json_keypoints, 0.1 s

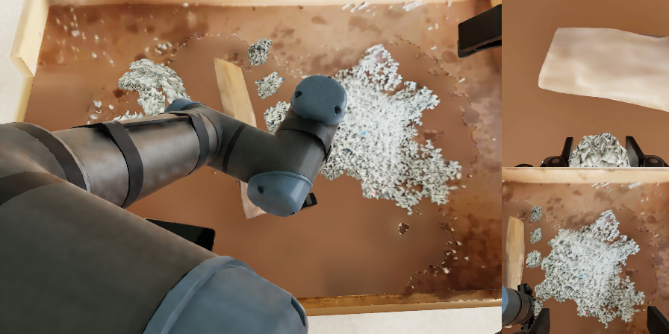R 380 -307 433, 49 0 -87, 1 -100 1, 88. L 395 -123 16, 0 1 -100, 97 22 0, 51. Camera 67 6 767, 46 -6 -89, -7 -100 3
{"right": {"points": [321.4, -306.7, 537.8, 379.0, -253.5, 432.3, 380.4, -361.0, 433.6]}, "left": {"points": [394.9, -123.9, 136.1, 429.6, -115.3, 16.2, 360.8, -131.0, 15.9]}}

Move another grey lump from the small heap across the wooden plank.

{"left": {"points": [395.0, -123.8, 136.0, 438.0, -113.2, 16.0, 352.1, -133.0, 15.9]}}
